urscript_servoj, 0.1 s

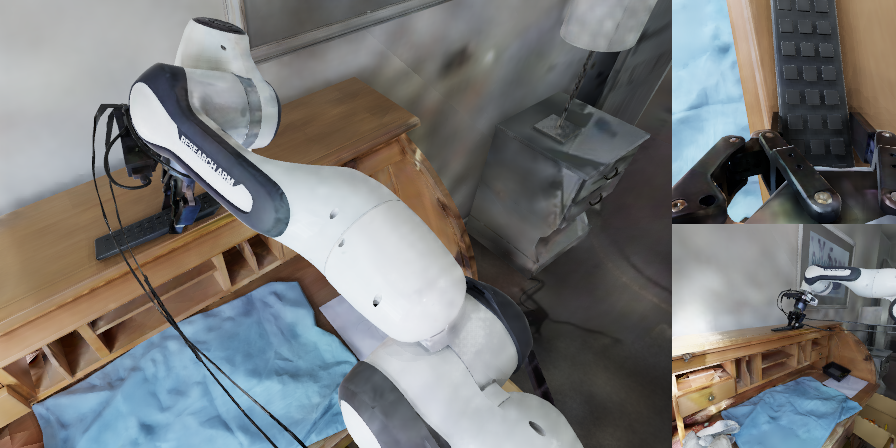R joints 3 37 -3 -47 25 93 102, 756 121 625, 13 40 -91, 98 -19 5, 54. Camera 170 206 1171, 54 -41 -74, -61 -80 0
servoj([0.0454, 0.6440, -0.0440, -0.8217, 0.4375, 1.6157, 1.7846])
rq_move(100)

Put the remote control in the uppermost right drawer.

servoj([0.0403, 0.6417, -0.0389, -0.8207, 0.4401, 1.6104, 1.7827])
rq_move(214)
